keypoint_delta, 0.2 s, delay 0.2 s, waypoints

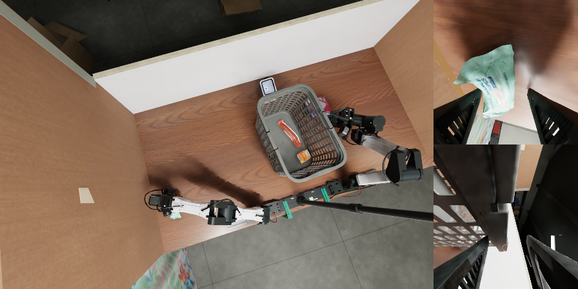R 539 909 351, -99 -8 14, 8 -100 1, 57. L -231 1165 -92, -10 96 -24, 91 19 36, 75. Camera 1190, 0 97 22, 100 0 0

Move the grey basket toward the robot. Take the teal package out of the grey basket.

R499507502499506493497497491 L501490501502502499493498498
